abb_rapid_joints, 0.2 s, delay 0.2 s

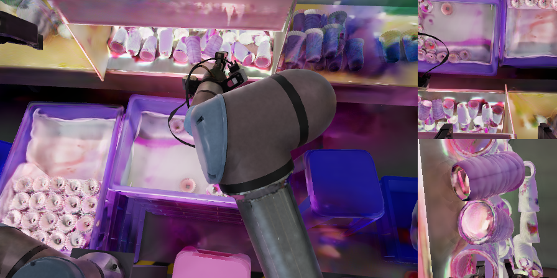R joints 119 -31 97 -227 -126 102, 680 36 47, 95 -16 -27, 27 -5 96, 22. L joints 72 -127 113 -103 -81 -16, 375 366 416, 49 0 -87, -1 100 0, 88. Camera 72 3 751, 41 7 -91, 9 -100 -4
T_ROB_R: MoveAbsJ [118.6,-30.7,96.7,-226.8,-125.7,102.4], vmax, fine, tool0;
T_ROB_R: g_MoveTo 21.6;
T_ROB_L: MoveAbsJ [71.9,-126.6,112.5,-103.4,-81.3,-15.7], vmax, fine, tool0;
T_ROB_L: g_MoveTo 87.6;

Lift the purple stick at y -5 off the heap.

T_ROB_R: MoveAbsJ [117.3,-29.2,94.0,-225.9,-124.5,101.9], vmax, fine, tool0;
T_ROB_R: g_MoveTo 0.4;
